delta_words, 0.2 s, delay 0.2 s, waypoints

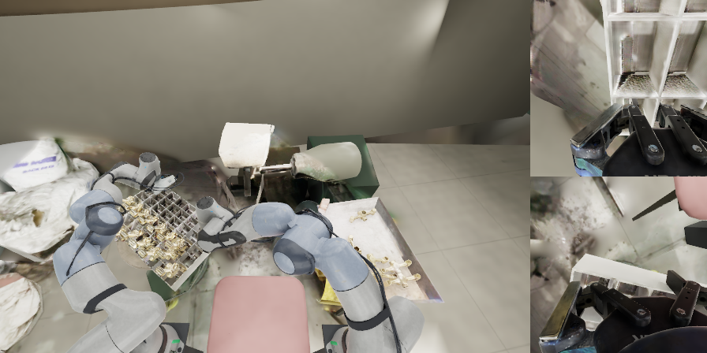R -245 1131 503, -4 100 -6, -34 -7 -94, 88. L -637 1133 840, -25 96 15, -59 -3 -81, 24. Camera 1672, 1 77 64, 100 -1 0

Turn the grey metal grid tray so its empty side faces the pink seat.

R left 23 up 11 near 20 cw 6 tipleft 2 L right 19 up 6 away 18 tipaway 3 cw 2 tipright 1 close 1
